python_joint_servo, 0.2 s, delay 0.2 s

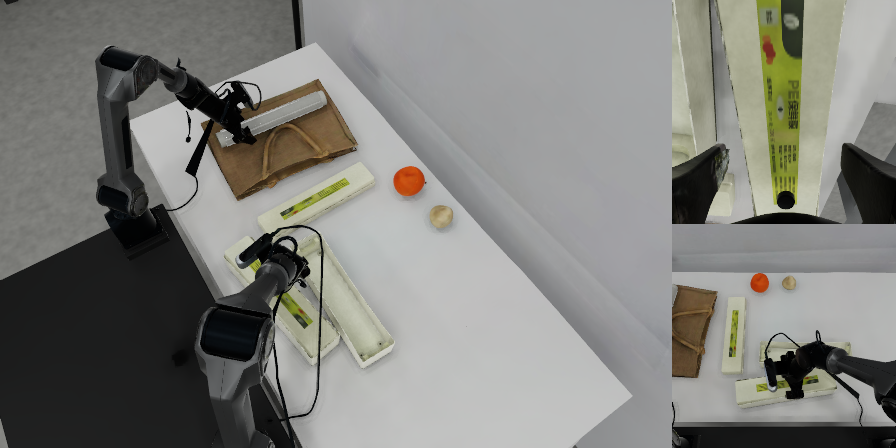R joints 41 110 -59 24 37 -70, 208 -6 110, -4 28 -96, -99 -16 0, 88. L joints 35 118 -57 -59 19 94, 362 485 68, 48 -2 -88, 4 100 0, 75. Camera 85 -472 1157, 26 44 -86, 86 -52 0
right.servo_j([0.712, 1.912, -1.028, 0.411, 0.644, -1.227])
right.gripper.move(0.088)
left.servo_j([0.612, 2.056, -0.989, -1.033, 0.336, 1.637])
left.gripper.move(0.075)

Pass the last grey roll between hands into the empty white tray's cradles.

right.servo_j([0.712, 1.904, -1.045, 0.395, 0.670, -1.216])
left.servo_j([0.612, 2.057, -0.989, -1.033, 0.335, 1.637])
left.gripper.move(0.076)
